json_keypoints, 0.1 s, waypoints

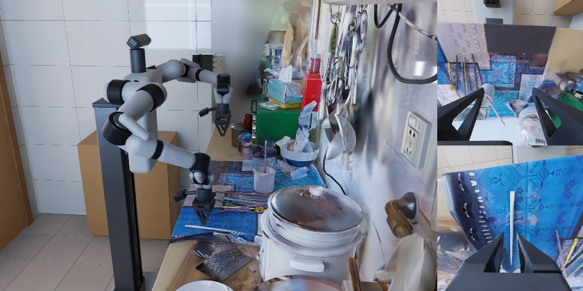R 284 -293 40, 0 -1 -100, 11 99 -1, 25. L 311 181 230, 1 0 -100, -2 100 0, 89. Camera 451 -1475 765, -9 93 -34, 100 10 0
{"right": {"points": [284.5, -291.8, 160.1, 281.5, -315.1, 40.3, 286.5, -270.4, 39.9]}, "left": {"points": [309.2, 180.7, 349.8, 310.0, 235.2, 229.8, 312.0, 126.2, 229.9]}}

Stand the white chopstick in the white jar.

{"right": {"points": [284.8, -291.3, 157.7, 281.9, -313.7, 37.6, 287.4, -267.9, 37.8]}, "left": {"points": [310.4, 182.6, 349.8, 311.3, 237.0, 229.8, 313.2, 128.1, 229.9]}}
